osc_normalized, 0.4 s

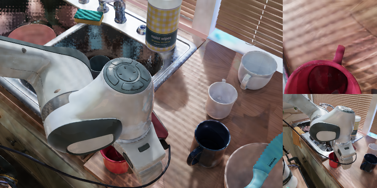R 304 -173 64, 3 9 -100, -35 -93 -10, 45. Camera 75 -394 716, 50 38 -78, 61 -79 0

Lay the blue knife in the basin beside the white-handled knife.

[0.001, -0.004, 0.194, 0.000, 0.000, 0.000, -0.14]
